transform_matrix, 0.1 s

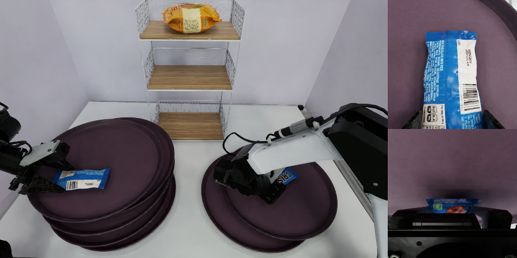R 280 -250 38, 44 -64 -64, 82 58 -2, 55. L 203 334 158, 7 -68 -73, -100 -8 -2, 59. Camera -84 5 589, 75 0 -66, 1 -100 1
right matrix: -0.377 0.817 0.436 0.280 0.512 0.576 -0.638 -0.250 -0.772 -0.017 -0.635 0.038; gripper: 0.055
left matrix: 0.045 -0.997 0.070 0.203 -0.726 -0.080 -0.683 0.334 0.686 -0.020 -0.727 0.158; gripper: 0.059

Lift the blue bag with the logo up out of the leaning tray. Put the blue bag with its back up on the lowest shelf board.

right matrix: -0.376 0.817 0.437 0.280 0.513 0.576 -0.637 -0.250 -0.772 -0.015 -0.636 0.038; gripper: 0.046
left matrix: 0.039 -0.997 0.074 0.207 -0.736 -0.078 -0.672 0.336 0.675 -0.028 -0.737 0.160; gripper: 0.046
